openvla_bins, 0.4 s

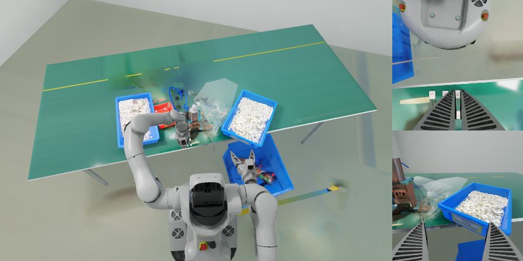R 284 135 1347, -6 -62 78, 100 -7 1, 119. L -87 107 1546, 1 49 87, -99 14 -6, 8. Camera 1417, -1 -48 -87

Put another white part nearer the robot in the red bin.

128 128 128 128 128 128 253 128 128 128 128 128 128 7
